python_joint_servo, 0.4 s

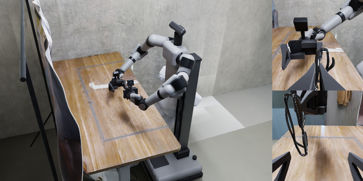R joints -14 54 -38 -96 47 -27 -67, 401 -76 149, 1 100 0, 100 -1 0, 89. L joints 59 144 52 -121 95 -43 -48, 363 8 213, -10 -99 -6, -99 10 -1, 6. Camera 856 1487 1252, -29 -77 -56, -94 35 0
right.servo_j([-0.242, 0.949, -0.664, -1.673, 0.818, -0.473, -1.165])
right.gripper.move(0.089)
left.servo_j([1.027, 2.519, 0.908, -2.116, 1.666, -0.756, -0.832])
left.gripper.move(0.006)

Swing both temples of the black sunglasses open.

left.servo_j([1.032, 2.626, 0.859, -2.099, 1.748, -0.890, -0.843])
left.gripper.move(0.000)
